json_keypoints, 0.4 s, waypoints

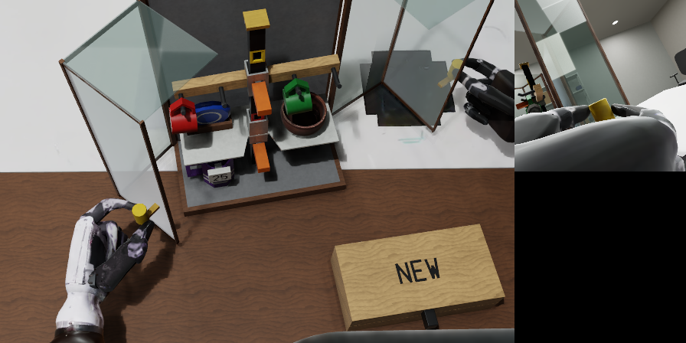R 646 -224 138, 41 80 43, 87 -21 -44, 21, tips -28 92 162, -28 139 170, -36 102 114, -47 103 106, -63 105 95. L 418 201 126, 53 -83 19, 83 55 9, 18, tips 15 109 153, 13 154 151, 27 113 100, 43 111 100, 65 111 101. Camera 97 54 858, 46 0 -89, 1 -100 0
{"right": {"points": [596.5, -320.3, 85.7, 628.3, -219.8, 146.6, 663.7, -228.5, 128.9], "thumb": [-27.8, 91.7, 162.2], "index": [-27.7, 138.6, 170.2], "middle": [-35.6, 102.1, 114.2], "ring": [-46.6, 103.2, 106.5], "little": [-62.8, 104.8, 94.8]}, "left": {"points": [354.1, 300.5, 103.2, 433.4, 211.9, 127.9, 402.3, 191.0, 124.4], "thumb": [15.2, 108.7, 152.9], "index": [12.9, 154.2, 151.3], "middle": [26.6, 113.2, 100.4], "ring": [43.0, 110.9, 99.8], "little": [65.5, 110.7, 101.4]}}

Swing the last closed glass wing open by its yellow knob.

{"right": {"points": [595.8, -319.4, 85.8, 622.1, -216.8, 148.3, 669.6, -228.9, 124.4], "thumb": [-27.4, 90.8, 162.7], "index": [-27.8, 142.2, 170.8]}, "left": {"points": [384.0, 370.1, 103.9, 451.9, 272.4, 124.9, 427.1, 258.7, 122.2], "thumb": [15.1, 108.5, 152.9]}}
